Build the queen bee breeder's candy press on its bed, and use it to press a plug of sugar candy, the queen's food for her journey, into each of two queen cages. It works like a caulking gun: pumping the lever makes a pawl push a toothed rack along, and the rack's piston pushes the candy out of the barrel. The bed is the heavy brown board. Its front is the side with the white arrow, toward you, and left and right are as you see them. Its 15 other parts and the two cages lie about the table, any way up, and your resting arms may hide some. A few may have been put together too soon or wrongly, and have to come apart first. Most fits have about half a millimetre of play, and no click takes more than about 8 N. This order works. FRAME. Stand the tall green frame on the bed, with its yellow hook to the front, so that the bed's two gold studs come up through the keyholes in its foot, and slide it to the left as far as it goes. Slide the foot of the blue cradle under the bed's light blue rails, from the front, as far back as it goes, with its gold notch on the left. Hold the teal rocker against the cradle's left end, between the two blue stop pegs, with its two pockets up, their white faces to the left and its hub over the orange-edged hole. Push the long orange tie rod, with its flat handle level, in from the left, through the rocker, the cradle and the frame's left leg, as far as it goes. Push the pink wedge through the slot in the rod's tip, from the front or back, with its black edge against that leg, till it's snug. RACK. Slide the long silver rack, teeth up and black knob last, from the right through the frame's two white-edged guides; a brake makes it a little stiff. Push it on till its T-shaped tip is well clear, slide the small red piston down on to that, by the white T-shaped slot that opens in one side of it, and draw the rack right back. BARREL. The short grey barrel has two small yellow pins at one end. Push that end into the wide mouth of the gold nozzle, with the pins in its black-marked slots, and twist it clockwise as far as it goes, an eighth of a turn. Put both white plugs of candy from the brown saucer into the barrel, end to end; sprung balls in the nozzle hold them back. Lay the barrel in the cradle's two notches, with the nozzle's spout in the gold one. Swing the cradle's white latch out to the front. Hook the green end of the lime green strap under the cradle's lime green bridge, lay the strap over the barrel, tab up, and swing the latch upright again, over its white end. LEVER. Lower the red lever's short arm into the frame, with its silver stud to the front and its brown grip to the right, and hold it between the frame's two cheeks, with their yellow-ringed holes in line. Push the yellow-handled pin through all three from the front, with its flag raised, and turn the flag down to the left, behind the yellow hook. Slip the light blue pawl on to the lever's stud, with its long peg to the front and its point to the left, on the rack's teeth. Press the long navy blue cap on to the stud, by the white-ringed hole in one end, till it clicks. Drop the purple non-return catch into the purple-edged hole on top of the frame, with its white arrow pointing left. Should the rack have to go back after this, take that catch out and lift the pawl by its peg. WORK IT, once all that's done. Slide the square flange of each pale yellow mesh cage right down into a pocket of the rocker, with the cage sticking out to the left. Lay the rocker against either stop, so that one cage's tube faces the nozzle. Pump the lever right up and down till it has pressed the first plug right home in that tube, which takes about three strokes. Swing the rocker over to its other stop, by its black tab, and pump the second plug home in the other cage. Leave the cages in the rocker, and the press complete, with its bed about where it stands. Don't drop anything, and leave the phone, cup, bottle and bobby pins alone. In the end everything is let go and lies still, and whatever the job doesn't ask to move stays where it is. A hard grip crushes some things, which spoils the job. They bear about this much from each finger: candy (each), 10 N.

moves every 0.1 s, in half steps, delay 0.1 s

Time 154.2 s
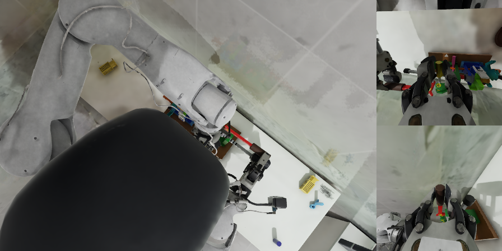C580 R558706263560500580505600496022e490696140 L509712268497595469421517559014e450616322

L503498500
L503498500
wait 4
R497504502497500502490
R492506506492500503490
R495504504
hold
R498502501
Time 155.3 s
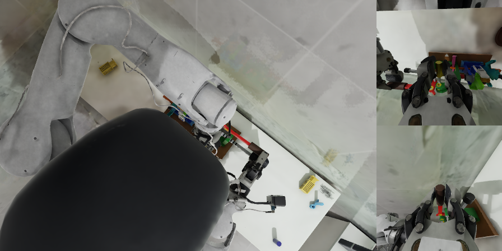C580 R557706264560504580504600493022e490696140 L510712268498595470421517559014e450616322

R494504505
R492506506
R492508506
R492506506
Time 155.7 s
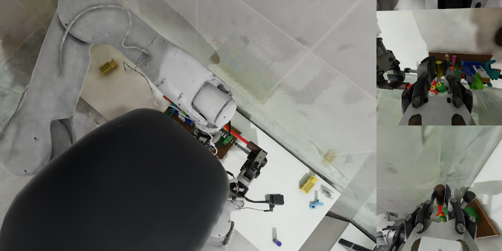C580 R555707265560504580504600493022e489696141 L510712268498595470421517559014e450616322

R492506506
R492506506
R490506507
R490506507
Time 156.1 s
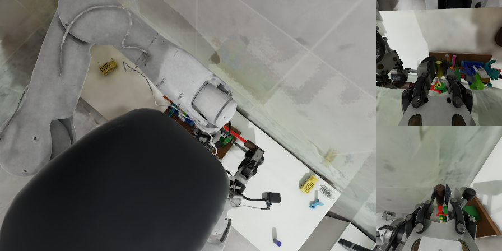C580 R553708267560504580504600493022e489697142 L510712268498595470421517559014e450616322

R490506507
R494504505
hold
hold
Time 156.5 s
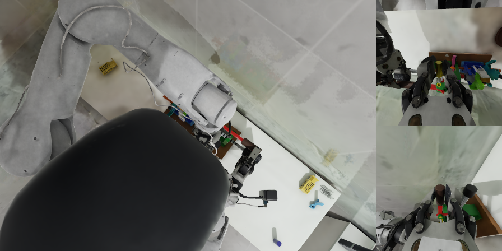C580 R552708268560504580504600493022e488697142 L510712268498595470421517559014e450616322

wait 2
L502500503
L506498505502504499490
L504500505e509478486
Le506478488
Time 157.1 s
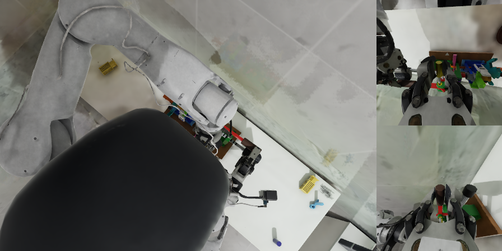C580 R552708268560504580504600493022e488697143 L511712269498595470422518561014e450615322

L499502508
L503500508
L505500511e510472480
L505502511e514464475
